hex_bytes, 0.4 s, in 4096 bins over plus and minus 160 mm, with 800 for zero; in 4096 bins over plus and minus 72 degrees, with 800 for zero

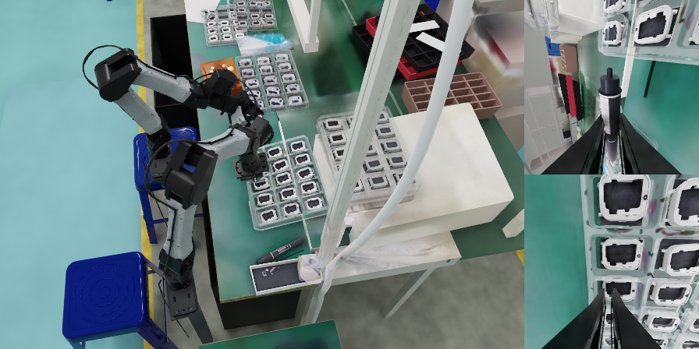R -22 1164 746, 12 99 9, 97 -14 20, 10. L -11 1101 958, 82 56 10, -53 82 -21, 19. Camera 1204, 0 84 55, 100 0 0

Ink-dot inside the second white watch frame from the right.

57278C7C48117D4885D98800800800800800800FFF
